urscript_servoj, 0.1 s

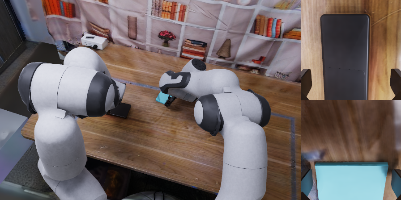R joints 15 48 11 -96 19 153 63, 638 80 15, 7 33 -94, -98 21 0, 85. L joints -28 6 33 -152 -29 171 76, 468 326 102, 25 0 -97, -97 -2 -25, 85. Camera -228 -53 1157, 58 16 -80, 28 -96 1
servoj([0.2643, 0.8305, 0.1912, -1.6769, 0.3343, 2.6733, 1.0970]) # right
rq_move(0) # right
servoj([-0.4926, 0.1100, 0.5780, -2.6579, -0.5110, 2.9794, 1.3343]) # left
rq_move(0) # left

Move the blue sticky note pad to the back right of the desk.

servoj([-0.3431, 0.2673, 0.3978, -2.5528, -0.8533, 2.9997, 1.6254]) # left
